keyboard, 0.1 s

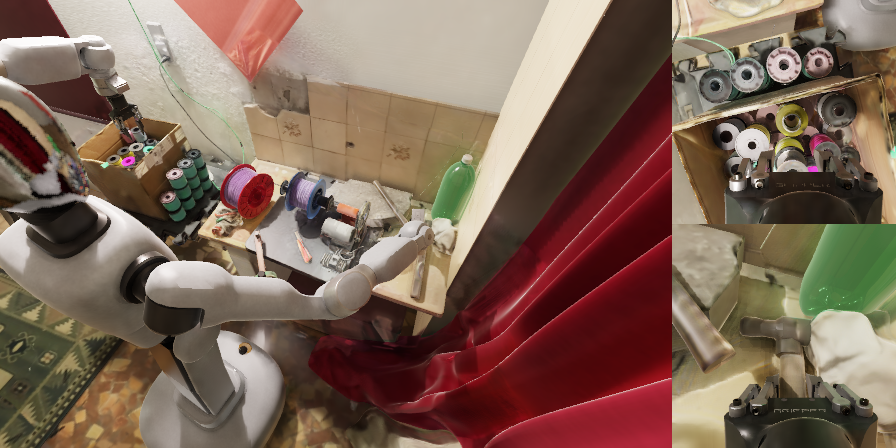R 345 1043 751, 35 76 54, 93 -24 -27, 31. L -738 759 1008, -4 100 2, -56 0 -83, 46. Camera 1062, 0 79 62, 100 0 0

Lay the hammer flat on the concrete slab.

R> a2 r1 s4 q3 x31
